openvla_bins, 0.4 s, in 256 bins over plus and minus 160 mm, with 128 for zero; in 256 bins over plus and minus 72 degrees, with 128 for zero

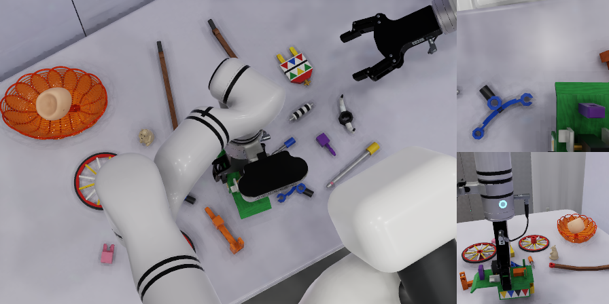R 201 -153 1147, -85 36 39, -23 -91 34, 64. L 20 31 1200, 0 33 94, -94 33 -11, 54. Camera 1205, 0 -33 -94

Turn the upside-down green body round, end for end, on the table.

128 128 128 128 128 128 255 128 130 137 128 128 128 53
